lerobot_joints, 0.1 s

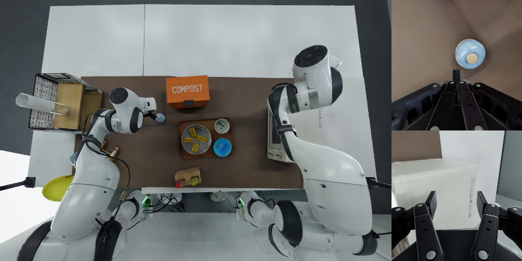R joints 25 25 -33 -79 -30 99 6, 664 -572 294, -5 -67 -74, -5 -74 68, 56. L joints -59 22 42 -106 -18 122 29, 607 269 93, 0 0 -100, -54 -84 0, 0. Camera 435 -17 874, 9 0 -100, 0 -100 0
{"right_j1.pos": 25.1, "right_j2.pos": 24.7, "right_j3.pos": -32.8, "right_j4.pos": -79.4, "right_j5.pos": -29.7, "right_j6.pos": 99.3, "right_j7.pos": 6.3, "right_grip.pos": 64, "left_j1.pos": -59.1, "left_j2.pos": 21.9, "left_j3.pos": 42.4, "left_j4.pos": -106.1, "left_j5.pos": -18.3, "left_j6.pos": 122.4, "left_j7.pos": 29.5, "left_grip.pos": 0}

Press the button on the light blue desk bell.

{"right_j1.pos": 25.1, "right_j2.pos": 24.7, "right_j3.pos": -32.8, "right_j4.pos": -79.4, "right_j5.pos": -29.7, "right_j6.pos": 99.3, "right_j7.pos": 6.3, "right_grip.pos": 64, "left_j1.pos": -59.6, "left_j2.pos": 22.4, "left_j3.pos": 42.2, "left_j4.pos": -105.7, "left_j5.pos": -18.4, "left_j6.pos": 122.4, "left_j7.pos": 28.8, "left_grip.pos": 0}
